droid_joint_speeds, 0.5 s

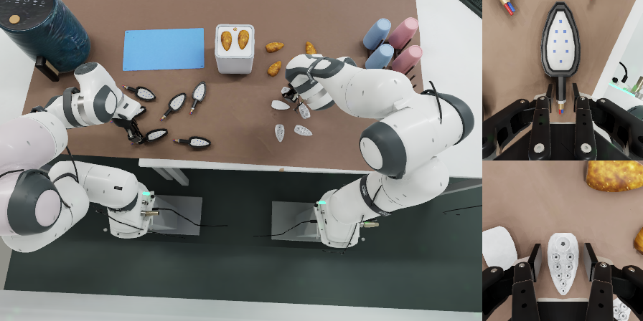R joints 26 0 0 -150 69 164 -100, 439 -195 15, 22 41 -88, 88 -47 0, 49. L joints -12 -33 9 -173 -9 122 70, 209 364 26, -30 -20 -93, -86 -37 36, 28. Camera -142 -28 1145, 24 1 -97, 4 -100 0

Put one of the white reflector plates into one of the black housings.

[0.00, 0.02, 0.00, 0.01, 0.04, 0.01, -0.04, 0.43, 0.00, 0.01, 0.00, 0.00, 0.00, 0.01, 0.00, 0.68]
